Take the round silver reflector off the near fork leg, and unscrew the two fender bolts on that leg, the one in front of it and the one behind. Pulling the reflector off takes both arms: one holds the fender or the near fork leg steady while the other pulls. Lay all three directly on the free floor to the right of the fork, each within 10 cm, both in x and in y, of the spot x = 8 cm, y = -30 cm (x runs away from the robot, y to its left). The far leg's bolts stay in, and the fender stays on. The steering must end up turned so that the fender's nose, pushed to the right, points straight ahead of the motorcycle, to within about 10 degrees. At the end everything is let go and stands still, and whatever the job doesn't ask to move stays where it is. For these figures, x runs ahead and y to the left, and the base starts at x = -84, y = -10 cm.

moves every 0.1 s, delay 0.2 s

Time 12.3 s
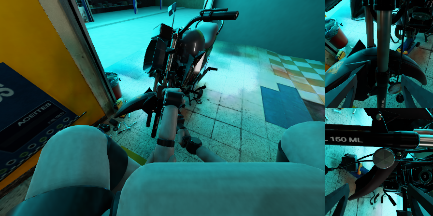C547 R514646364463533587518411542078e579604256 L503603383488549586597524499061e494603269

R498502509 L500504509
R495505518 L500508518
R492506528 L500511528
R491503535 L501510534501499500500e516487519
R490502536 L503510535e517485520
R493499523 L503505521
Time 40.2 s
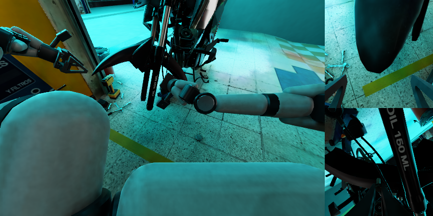C547 R508579370480544587419443510008e599545292 L410562375558571540561494421089e410540271

R522525494494507502494
R522522494494508503494
R525525492493509504494
R530532490492510504494
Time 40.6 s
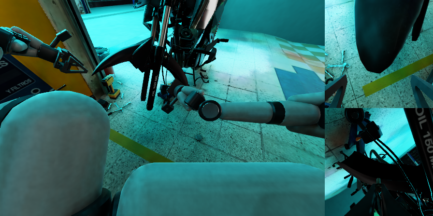C547 R517587367487549586423440523008e602547289 L410562375558571540561494421089e410540271

R523525493493508503494
R521524493494507503494
R523525492493509504494e505502493
R529532491492510504494e506503491
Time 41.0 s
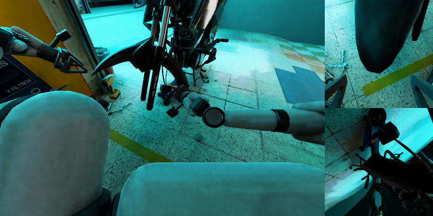C547 R526595365494555583429439536008e605549285 L410562375558571540561494421089e410540271

R521523494494507503494
R522523495495507503494
R524527495495508504494
R528533493493509504494
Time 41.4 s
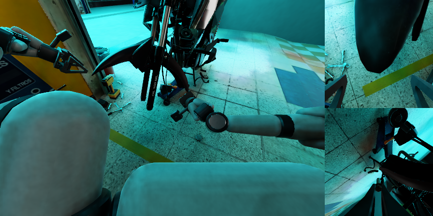C547 R534604361499562579437439547008e607551282 L410562375558571540561494421089e410540271

R521526495495507502494
R520525496496506502494
R521528496496507503494
R528536495494508503494
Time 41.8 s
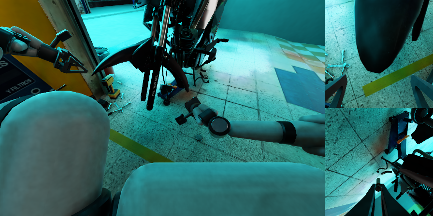C547 R541613359503566575444439556008e609554279 L410562375558571540561494421089e410540271

R520527495495506501494
R519526496495505501494
R519530496495506503494
R525537495495507503494
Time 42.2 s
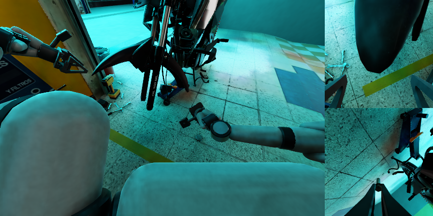C547 R548623358506571571450441564008e610557277 L410562375558571540561494421089e410540271

R518530493495505501494
R516528495496504501494
R519530496496505503494
R524536495495507503494
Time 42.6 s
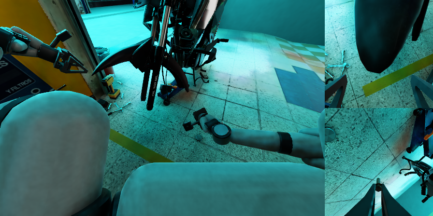C547 R555633357509574567457443570008e610561274 L410562375558571540561494421089e410540271

R517530492495505502494
R516528495496504502494
R518530497496505503494
R524536495494507502494
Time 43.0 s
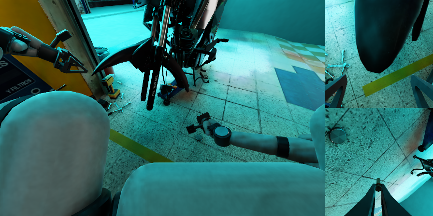C547 R562643356511577563463445575008e610564272 L410562375558571540561494421089e410540271

R514528492495505502494
R512526494496504503494
R513529497496505504494
R521536495495507503494
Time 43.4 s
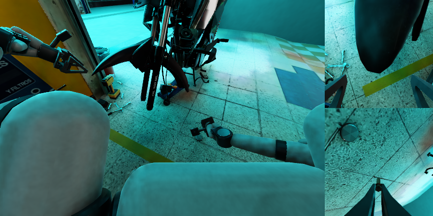C547 R570654354514581557470448580008e610568270 L410562375558571540561494421089e410540271

R512528493496505503494
R509527494496504503494
R513529497496505504494
R520534496496507503494
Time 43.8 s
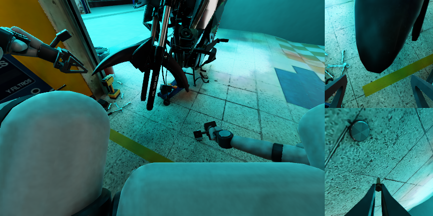C547 R577664353515584552477452584008e608572269 L410562375558571540561494421089e410540271

R513527493496505503494
R509528493496504504494
R512530496497505504494
R519535495496507503494
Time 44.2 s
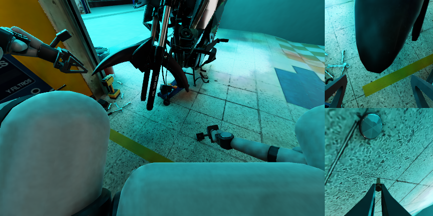C547 R584674352515587547484455588008e606577269 L410562375558571540561494421089e410540271

R509528493496504503494
R506527495497504503494
R507528498498504504494
R511530497497505503494
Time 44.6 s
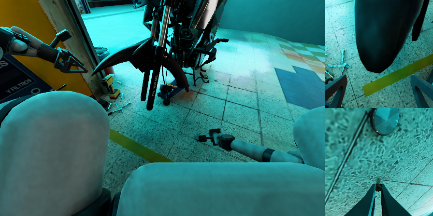C547 R590684351516589543490458590008e603582269 L410562375558571540561494421089e410540271

R507527494497504503494
R500517497498502503494
R497514499
R499514500
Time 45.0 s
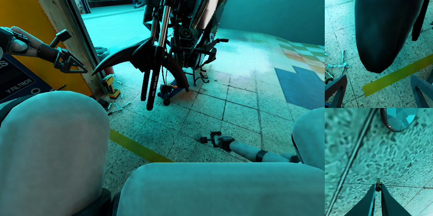C547 R595693349516591539496461592008e598586270 L410562375558571540561494421089e410540271

R499514499
R497512499
R497511499
R499510499
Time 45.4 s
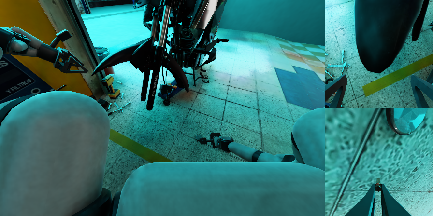C547 R595697349516591538496462592008e595588271 L410562375558571540561494421089e410540271

R499510499
R499511498500501500494
R498508499
R496505499
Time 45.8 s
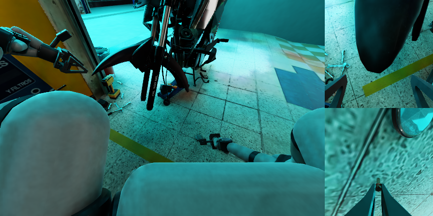C547 R596700350516591539496461592008e593590272 L410562375558571540561494421089e410540271

R498503499
R499503499
R499503499
R499503499
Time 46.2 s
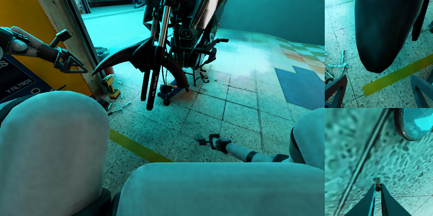C547 R595701350516591539497461592008e592590273 L410562375558571540561494421089e410540271

R500503499
R500502499
hold
hold
hold
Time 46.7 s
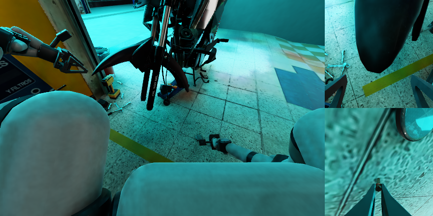C547 R595701349516591538497462592008e592591272 L410562375558571540561494421089e410540271

hold
R500501500500500500514
R500501500500500500512
R500501500500500500510
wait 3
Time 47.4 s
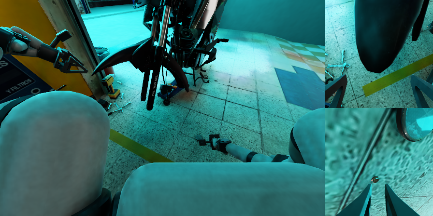C547 R595701349516591538497462592018e592591272 L410562375558571540561494421089e410540271

R500490500
R500479500
R493465499501500502500
R491457500504500503500
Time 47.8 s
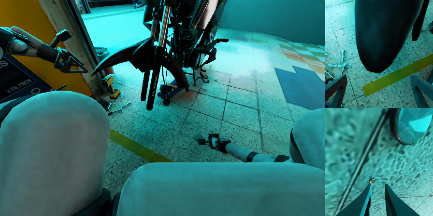C547 R591697350514591540496460592018e595588271 L410562375558571540561494421089e410540271

R482452503506498504500
R480453503507498504500
R476453503508498505500
R475454504508498505500
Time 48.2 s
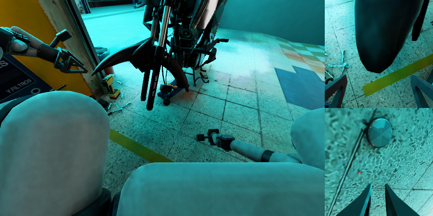C547 R583679351508588547497453588018e605580267 L410562375558571540561494421089e410540271

R473455505508498506500
R471455505509498506500
R470455505509497506500
R469456504508497506500
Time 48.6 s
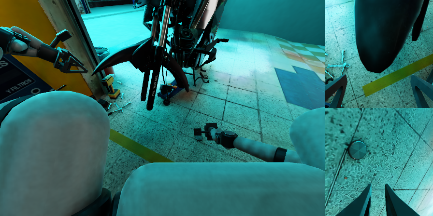C547 R570659354498581559499441581018e610573264 L410562375558571540561494421089e410540271

R471455505508498506500
R470455505509498506500
R469456506509497506500
R470456506508497506500
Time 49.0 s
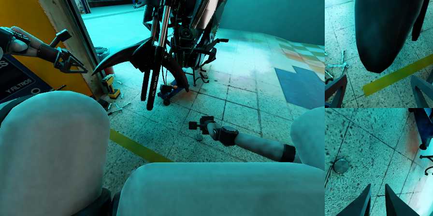C547 R557640356488572569501431573018e613569264 L410562375558571540561494421089e410540271

R472453509508498505500
R472453511508498505500
R472453514508498505500
R471451515508497505500
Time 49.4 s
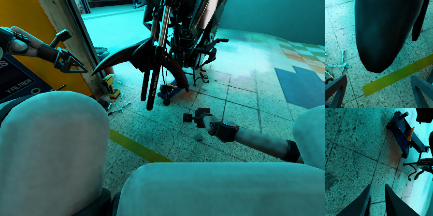C547 R545623359481563575505424565018e613567267 L410562375558571540561494421089e410540271

R471450517507497505500e494489521
R473450518506498504500e493487524
R475447521507498504500
R476448521506498505500
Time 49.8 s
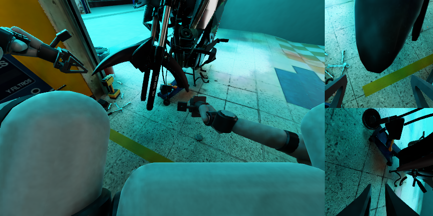C547 R534603365475554580508418557018e610565272 L410562375558571540561494421089e410540271

R475449520505498505500
R474449520505498505500
R474449520506497504500e486488526
R476451521505498504500e485485526
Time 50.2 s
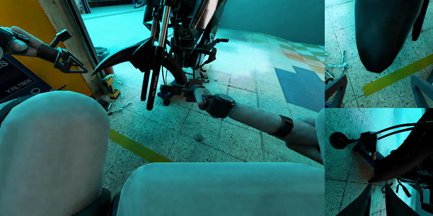C547 R525583373469545584512414550018e606562281 L410562375558571540561494421089e410540271

R477456523505499504500
R475460524505498504500
R475467524503498503500
R475467525503498503500
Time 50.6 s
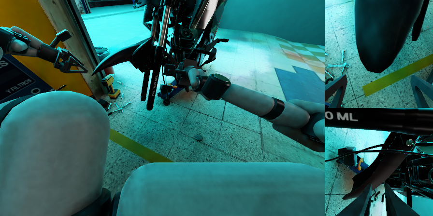C547 R517565382466536587515411543018e600559291 L410562375558571540561494421089e410540271

R479479521502498503500
R485494515
R490504511
R493503510
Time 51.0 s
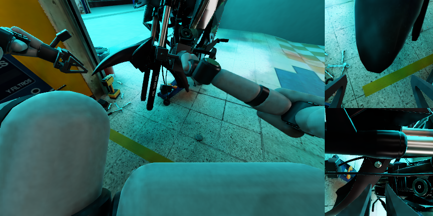C547 R510556391464532588518410540018e593558297 L410562375558571540561494421089e410540271

R493501508
R494500506
R495501506
R495501506
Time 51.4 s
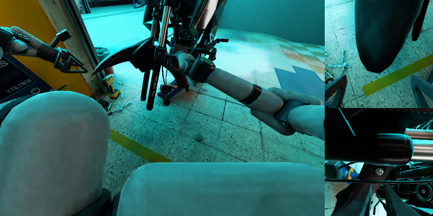C547 R508558394464533587518411541018e590558299 L410562375558571540561494421089e410540271

R495501507
R496500506
R498499503
R499498501
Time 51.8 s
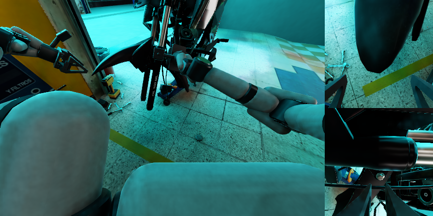C547 R507559396463533587518411542018e589559300 L410562375558571540561494421089e410540271

R499498501
R499499501
R499498501
hold
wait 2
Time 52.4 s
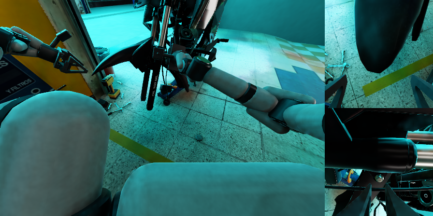C547 R506558396463533587518411542018e588559300 L410562375558571540561494421089e410540271

hold
R498502503
R497503506
R496503506
R497502506
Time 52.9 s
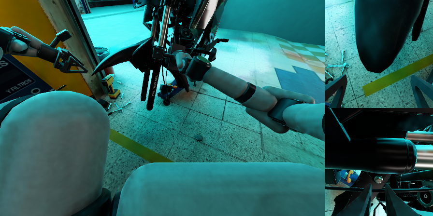C547 R506559398463533587517411542018e587559301 L410562375558571540561494421089e410540271

R497502506
R497502506
R498501503
hold
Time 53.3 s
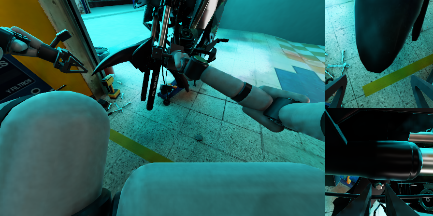C547 R505560400463534587517411542018e585559302 L410562375558571540561494421089e410540271

hold
hold
hold
R500500500501500500482
R501501500501500500482
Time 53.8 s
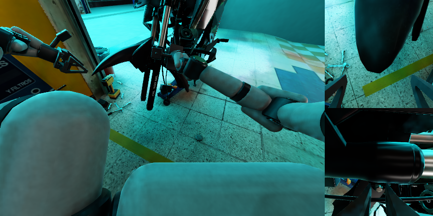C547 R505560400463534587517411542018e585559302 L410562375558571540561494421089e410540271

R500501500501500500493
R501502500501500500494
R501501500501500500494
R501501500505496489494
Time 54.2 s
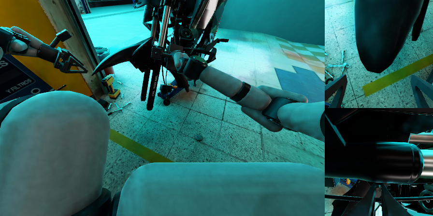C547 R505560400463533587517411541008e586558302 L410562375558571540561494421089e410540271

R500501500510491477494
R499499500514488468494
R502499501515488465494
R502499500516487464494
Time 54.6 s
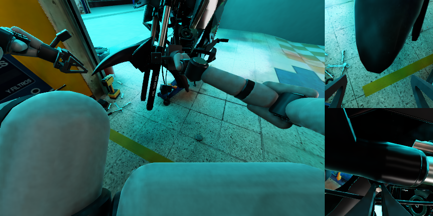C547 R505560400463532587489405530008e588550302 L410562375558571540561494421089e410540271

R502499500516487464494
R502499500515488465494
R502498500514489467494
R502498500511491474494
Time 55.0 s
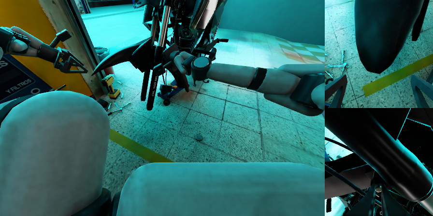C547 R505559400463531587440420503008e590536301 L410562375558571540561494421089e410540271

R502498499509493479494
R502498499508495482494
R502498498507495484494
R502498499504497491494
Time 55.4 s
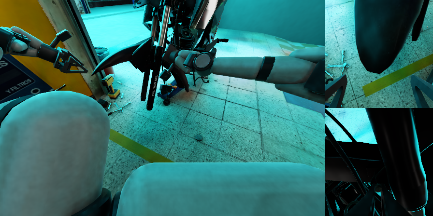C547 R505559400463532587418444486008e589528300 L410562375558571540561494421089e410540271

R501499500501499497494
hold
hold
hold
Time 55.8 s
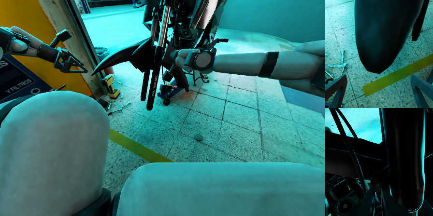C547 R505559400463532587415451482008e589525299 L410562375558571540561494421089e410540271

R504498493
R507495486
R513501477498503502494
R518511473496506503494
R519517482495506502494 Le499491498
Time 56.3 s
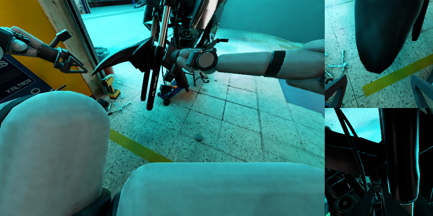C547 R506556394462531587415451480008e592524297 L410562375558571540561494421089e410539271

R521520486494508502494 Le499490498
R522523484493510504494 L498499500
R518528481492508504494 L499497501
R520532485492509504494 L500500500
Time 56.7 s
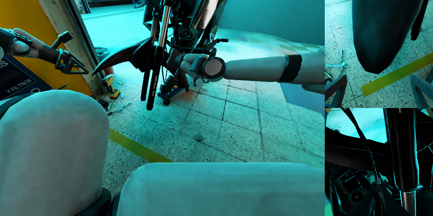C547 R512561386468534588416447490008e596523293 L410563375558571539561493421089e409538271

R522532486492511504494
R522537483491511505494
R515526489493507503494 L501503500e500493499
R515526489493508503494 L501503500e500492499
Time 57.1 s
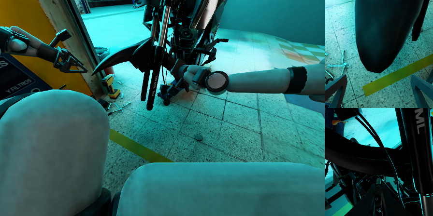C547 R518572380476541588419442505008e599525290 L410562375558571540561494421089e409537271

R518530486492510504494
R520537481490511505494 L498499500
R516529487492508503494 L500501500
R515525489493508503494
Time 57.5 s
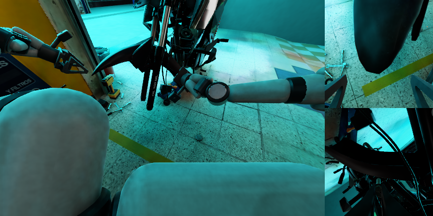C547 R523581375483547587423439518008e601529289 L410563375558571539561494421089e409535270

R517530486493509504494
R521538481491511504494
R515531485492508503494 L500503500
R514525488493507503494 L500503500
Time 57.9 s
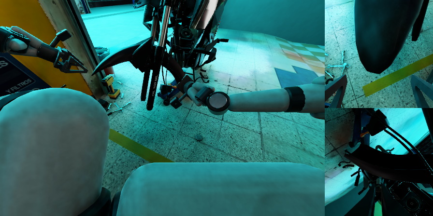C547 R529590371490552585428437530008e602532288 L410562375558571540561494421089e409535270

R517529486492509504494 Le501494500
R521536482491511505494 Le501493499
R514529486493508503494
R514528488493507503494 L499497500
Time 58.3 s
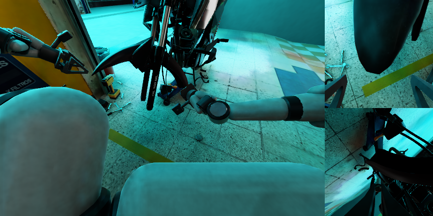C547 R534599366496558581435436542008e604536287 L410564375558571539561493421089e410534270

R517531488493508503494
R522538486491510504494
R516527490494507503494 L501502500
R517527493495506502494e505517493 L501504501
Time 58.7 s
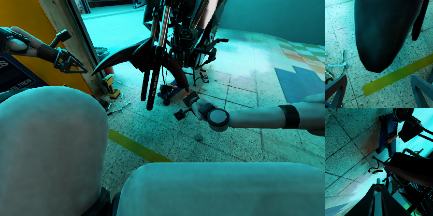C547 R538609362500565576442438552008e605541285 L410562375558571540561494421089e410533270

R519531494495507503494 L501506502499501499500
R523540491493508503494 L501507503
R516531490494506502494 L503506502
R516527494495506502494 L506510503497503498500
